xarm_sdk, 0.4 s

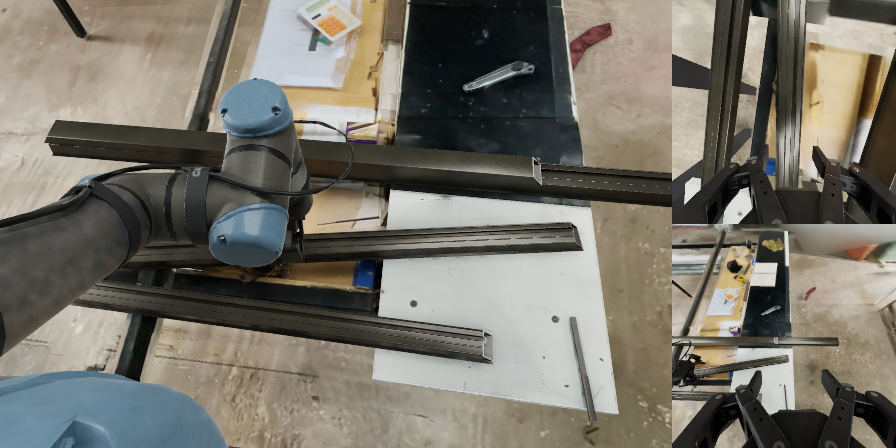R 375 -308 501, 52 0 -85, 1 -100 0, 88. L 401 148 113, 0 0 -100, 99 14 0, 67. Camera 75 0 809, 45 11 -89, 12 -99 -6
right.set_servo_cartesian([375.1, -308.2, 501.0, -180.0, -31.3, 0.4])
right.set_gripper_position(850)
left.set_servo_cartesian([401.1, 148.1, 113.3, -180.0, 0.1, 98.2])
left.set_gripper_position(653)

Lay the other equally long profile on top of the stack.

left.set_servo_cartesian([400.3, 148.3, 88.8, -179.9, 0.1, 98.1])
left.set_gripper_position(646)
